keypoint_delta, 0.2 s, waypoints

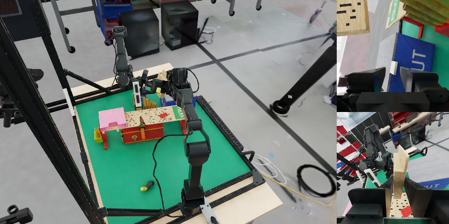R -18 756 917, -39 45 80, 89 39 21, 20. L -84 891 1047, 94 32 -11, -33 91 -25, 28. Camera 1052, 0 71 70, 100 0 0

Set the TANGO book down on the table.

R500501499517505506482490498 L494516504510479506500485503
